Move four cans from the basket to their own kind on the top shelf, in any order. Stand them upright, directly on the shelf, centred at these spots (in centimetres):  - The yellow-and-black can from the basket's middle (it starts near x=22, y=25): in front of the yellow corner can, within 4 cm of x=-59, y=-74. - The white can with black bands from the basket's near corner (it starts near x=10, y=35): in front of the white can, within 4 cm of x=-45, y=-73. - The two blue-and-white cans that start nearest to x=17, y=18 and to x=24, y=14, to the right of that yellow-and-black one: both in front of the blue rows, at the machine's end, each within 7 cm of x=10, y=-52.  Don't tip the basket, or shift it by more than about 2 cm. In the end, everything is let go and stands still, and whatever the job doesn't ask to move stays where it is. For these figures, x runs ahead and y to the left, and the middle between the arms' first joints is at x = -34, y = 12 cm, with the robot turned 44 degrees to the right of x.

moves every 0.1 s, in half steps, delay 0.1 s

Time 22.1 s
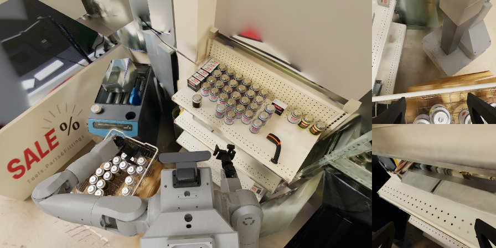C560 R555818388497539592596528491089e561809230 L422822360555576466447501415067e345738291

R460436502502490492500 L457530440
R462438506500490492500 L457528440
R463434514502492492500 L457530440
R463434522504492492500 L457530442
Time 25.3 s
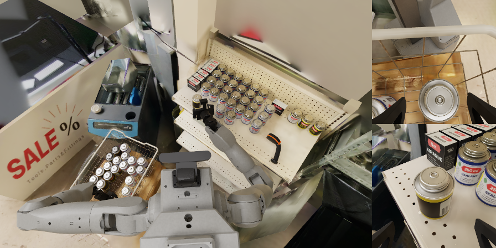C560 R520777440477542588597501525089e600799319 L378867302555576466447500415067e341730269

R511492517 L504510496
R504494508 L502506496e502510494
R502494504e512490507 L502502496e500506492
R502496504e512490507 L501504488
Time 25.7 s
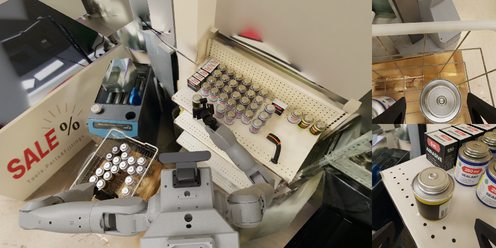C560 R521777442477542588597501525089e601797321 L379869303555577467447501415067e341732270

R504494502 L501504476
L501504482
L502498506
L501496516
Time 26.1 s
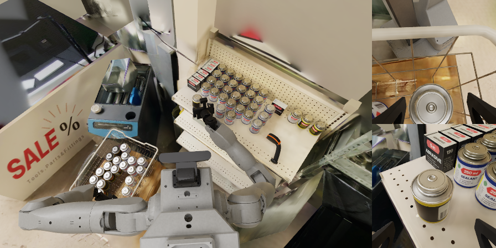C560 R521777442477541588597500525089e602796322 L378870300555576464447499416067e341732269

hold
L500502494
L502502496
hold
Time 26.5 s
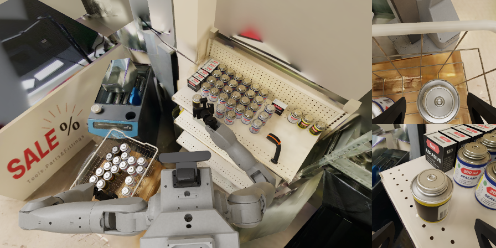C560 R521777442478541588597500525089e603796322 L379869302555576465447500415067e341732269

hold
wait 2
R491510524 L498514498500500500495
R484520547 L498528496500500500495
R483522557 L500532498
